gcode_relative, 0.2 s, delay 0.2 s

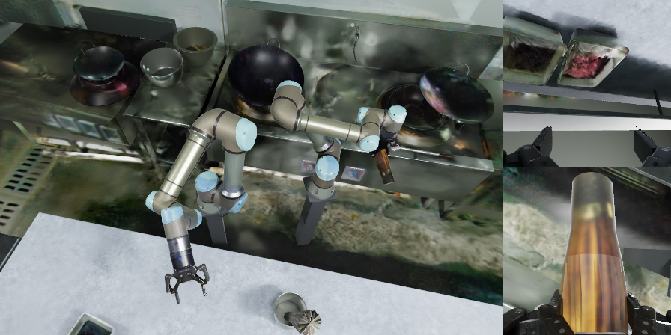R 27 -588 235, -3 -7 -100, -7 100 -7, 65. L -581 373 399, -88 -13 -46, 11 -99 7, 87. Camera -848 204 1561, 56 -8 -83, -14 -99 0

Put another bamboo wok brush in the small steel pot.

T1 G91 G1 X-63.6 Y5.1 Z7.9 A-3.1 B0.8 C-17.2 S25.2
T2 G91 G1 X0.0 Y0.0 Z0.0 A0.0 B0.0 C0.0 S87.2
